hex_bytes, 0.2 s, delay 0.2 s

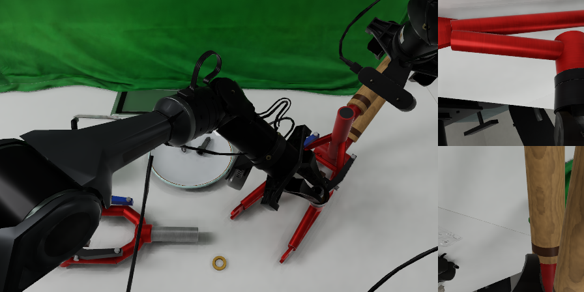R 323 304 472, 32 73 60, -73 -21 65, 60. L 170 425 289, 75 64 -17, 44 -29 85, 20. Camera 536, 3 75 67, 100 -3 0

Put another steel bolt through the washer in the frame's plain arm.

80385689D7B681D7BD6697F37F37FD80D891807AD0
